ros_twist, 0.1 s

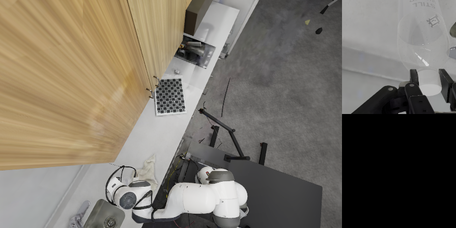R 596 222 335, 49 17 -86, -31 95 1, 29. Camera 317 -65 1337, 10 -28 -96, -94 -35 0

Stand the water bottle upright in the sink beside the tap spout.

twist: {linear: {x: 0.065, y: 0.264, z: -0.006}, angular: {x: 0.02, y: 0.00, z: 0.84}}
gripper: {position: 0.000}
